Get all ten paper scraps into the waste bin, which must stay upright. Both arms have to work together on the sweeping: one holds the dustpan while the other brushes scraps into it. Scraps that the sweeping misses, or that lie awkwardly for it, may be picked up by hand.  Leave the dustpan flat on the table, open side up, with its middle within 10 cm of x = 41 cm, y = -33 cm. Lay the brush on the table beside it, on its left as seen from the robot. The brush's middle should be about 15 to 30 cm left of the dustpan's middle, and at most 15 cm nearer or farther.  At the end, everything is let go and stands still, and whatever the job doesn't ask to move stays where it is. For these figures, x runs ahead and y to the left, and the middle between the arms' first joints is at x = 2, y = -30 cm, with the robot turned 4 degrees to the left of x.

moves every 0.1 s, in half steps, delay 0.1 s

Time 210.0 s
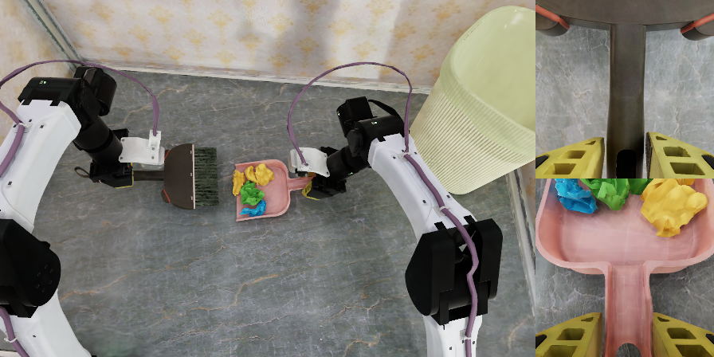C568 R522678325441581494498506600024 L428666324507600494512493401023

R508468497499498532490 L512448483501512466490
R506466497501498532490 L506450483501510466490
R500468496501498528490 L506454483499508470490
R497466492501498530490 L515456487499508472490
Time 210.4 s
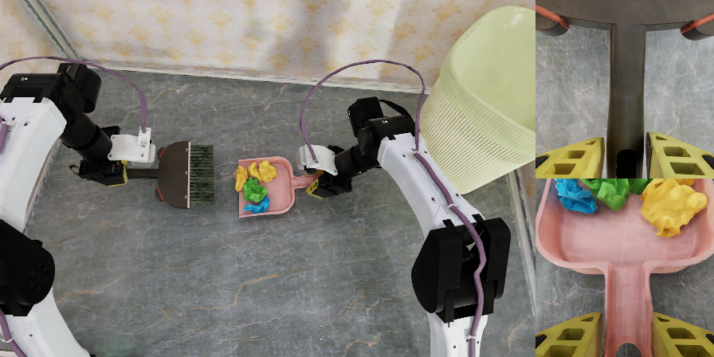C568 R525677326435576494498506600024 L425663324513599494509493401023

R497464492501498532490 L521458486499510472490
R501460494501498534490 L521464486499510472490
R504454500503498536490 L517468484497508472490
R502454498503498534490 L517470484498506474490
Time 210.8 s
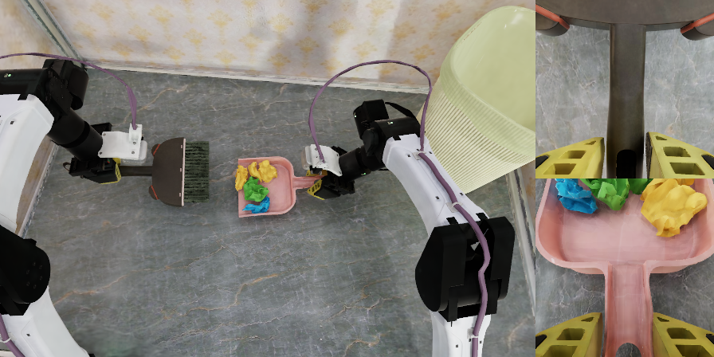C568 R525675326428570493497507600024 L424661324516599495508494400023

R500460496501498528490 L523472486498506474490
R495466494500498522490 L527476485498506476490
R495470494500498518490 L529476487498506476490
R496470496501500516490 L529476487498506478490
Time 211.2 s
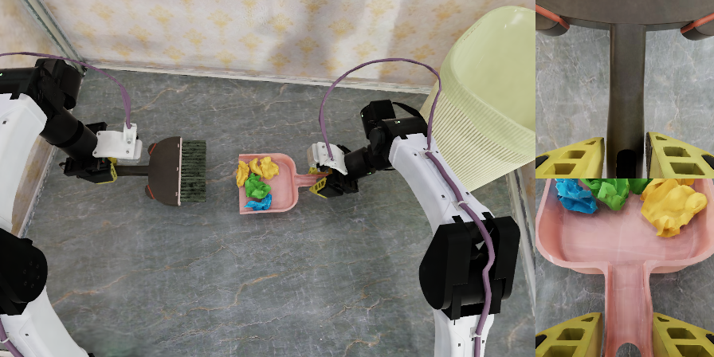C568 R525674325425566493496507600024 L423660324517598495508494400023

R498468498503500516490 L527476487498506478490
R498468498503500516490 L527476487498506478490
R498468498503500516490 L527476487498506478490
R498468498503500516490 L527476487498506478490
R498470498503500514490 L527476487498506478490
R498470498503500514490 L525480488498504480490
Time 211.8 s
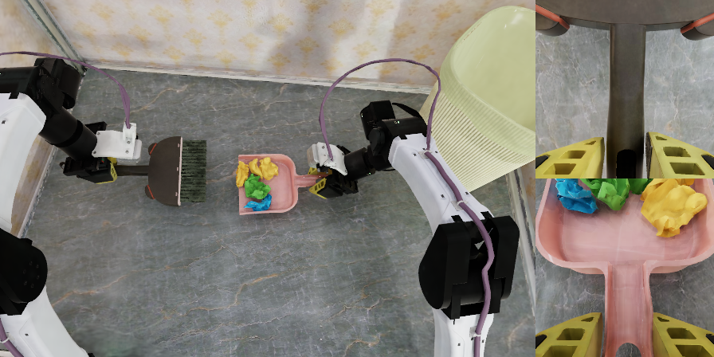C568 R525674325424565492496507600024 L424659324519598495506494400023

R498472498503500514490 L523486490496504482490
R500472498503500512490 L519492492497502486490
R500474498503500512490 L518494496499500488490
R500474500503500510490 L514498497499500490490
